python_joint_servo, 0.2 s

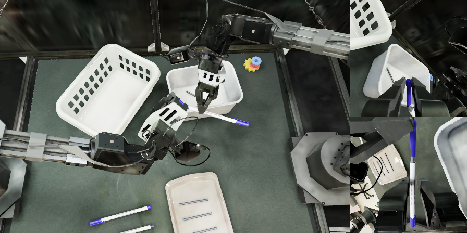R joints -39 11 11 34 77 -29, 139 -113 157, -51 27 -82, 77 -28 -57, 8. L joints -4 25 3 72 63 12, 166 -38 176, 82 -31 -49, 22 -61 76, 7. Camera -154 -27 796, 40 -2 -92, -5 -100 1
right.servo_j([-0.686, 0.194, 0.190, 0.596, 1.352, -0.502])
right.gripper.move(0.008)
left.servo_j([-0.062, 0.439, 0.047, 1.250, 1.107, 0.209])
left.gripper.move(0.007)

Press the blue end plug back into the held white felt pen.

right.gripper.move(0.000)
left.servo_j([-0.068, 0.457, 0.022, 1.240, 1.114, 0.229])
left.gripper.move(0.000)
